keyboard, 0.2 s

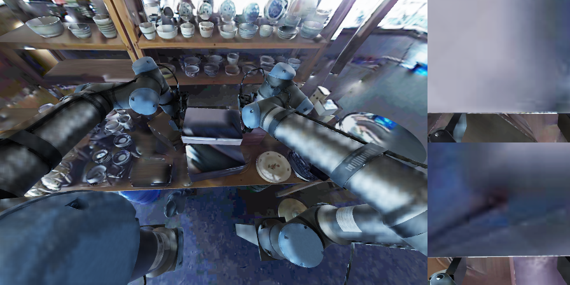R 167 531 434, -26 97 1, 2 -1 100, 88. L -144 531 438, 26 97 0, -1 0 -100, 88. Camera 760, 3 85 52, 100 -3 0

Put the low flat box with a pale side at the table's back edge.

R> a3 r2 w50 q1 L> a3 r1 w46 q1
